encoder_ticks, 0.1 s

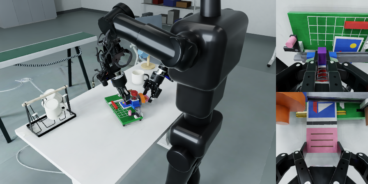R joints 66 -23 -17 93 81 -21 13, 312 -68 33, 22 43 -87, 88 -47 -1, 70. L joints -104 5 54 -71 -72 -5 42, 327 95 96, -17 -20 -96, 89 -45 -7, 16. Camera -257 801 704, 50 -69 -52, -81 -59 0
2796,1786,1852,3104,2965,1810,2193,70,870,2103,2665,1240,1234,1995,2530,16

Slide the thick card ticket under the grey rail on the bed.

2798,1798,1856,3094,2970,1804,2193,29,870,2103,2665,1240,1234,1995,2530,0
